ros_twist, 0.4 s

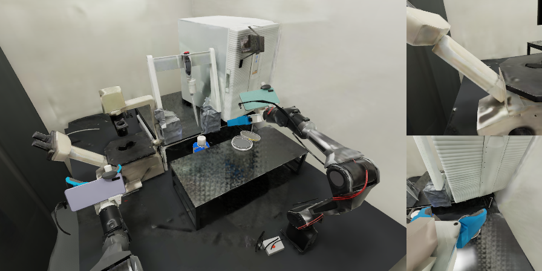R 441 -382 260, 82 -22 -52, -26 -97 -1, 157. L 537 278 206, 100 2 0, 2 -99 -14, 157. Camera -154 235 779, 68 -44 -59, -55 -84 0

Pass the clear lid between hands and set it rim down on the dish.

right_twist: {linear: {x: -0.099, y: 0.000, z: -0.032}, angular: {x: 0.12, y: 0.39, z: -0.05}}
right_gripper: {position: 0.157}
left_twist: {linear: {x: 0.000, y: 0.000, z: 0.000}, angular: {x: 0.00, y: 0.00, z: 0.00}}
left_gripper: {position: 0.157}
